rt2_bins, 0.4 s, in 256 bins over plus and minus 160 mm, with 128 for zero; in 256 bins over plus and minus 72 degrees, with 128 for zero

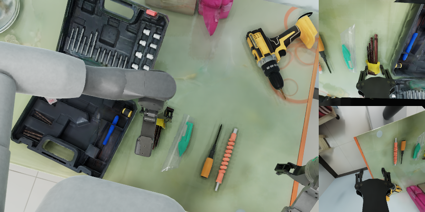R 278 -321 149, 0 0 -100, 27 96 0, 71. L 369 51 32, 0 0 -100, -3 100 0, 47. Camera 112 -27 1075, 27 7 -96, 26 -96 0

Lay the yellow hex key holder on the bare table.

0 128 128 128 128 128 128 0 128 128 127 128 128 128 36
